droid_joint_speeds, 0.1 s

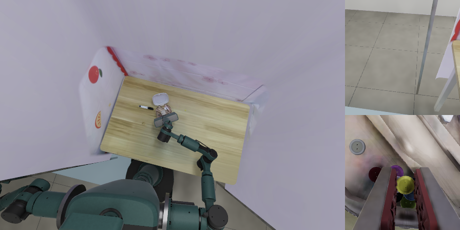R joints 143 -89 20 80 34 -82 -136, 483 -116 58, 35 17 -92, 43 -90 0, 9. L joints -39 -33 18 -154 123 -59 142, 341 487 351, 92 -1 -38, 0 -100 1, 86. Camera 275 -195 1177, 20 2 -98, 9 -100 0

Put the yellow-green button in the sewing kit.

[0.01, -0.07, 0.03, -0.06, 0.01, -0.06, 0.01, 0.95, 0.00, 0.00, 0.00, 0.00, 0.00, 0.00, 0.00, 0.00]
